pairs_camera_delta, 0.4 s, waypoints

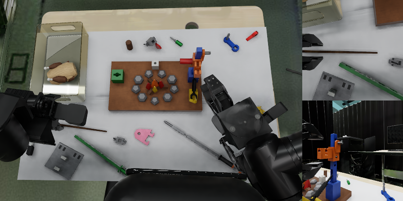R 149 -44 691, -46 -84 29, 7 29 96, 47. L -280 67 806, 6 29 96, -15 95 -28, 22. Camera 821, -6 -29 -96

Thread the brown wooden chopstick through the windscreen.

R: position x=+0 y=+0 z=+0 grip=+1 | L: position x=+1 y=+12 z=+35 rotation rx=-0.3 ry=+0.4 rz=+0.2 grip=-1
